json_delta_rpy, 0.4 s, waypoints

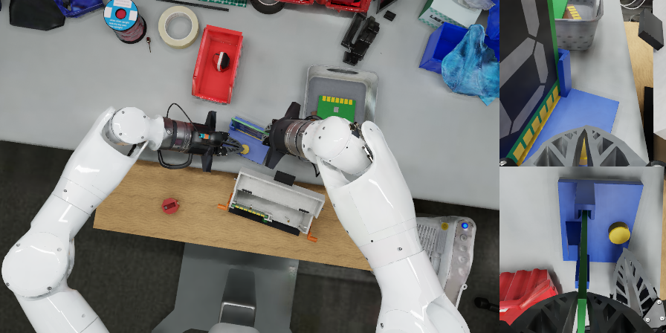R 551 8 145, 14 48 -87, -96 27 0, 4. L 517 63 51, 6 -82 -57, -100 -8 0, 0. Camera 419 25 1004, 6 1 -100, 15 -99 0

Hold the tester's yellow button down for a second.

{"right": {"position": {"x": -0.4, "y": 0.7, "z": -3.7}, "rotation": {"roll": -0.1, "pitch": 0.0, "yaw": 0.0}, "grip": 0.29}, "left": {"position": {"x": 0.1, "y": 0.2, "z": 0.0}, "rotation": {"roll": 0.0, "pitch": -0.1, "yaw": -0.1}}}
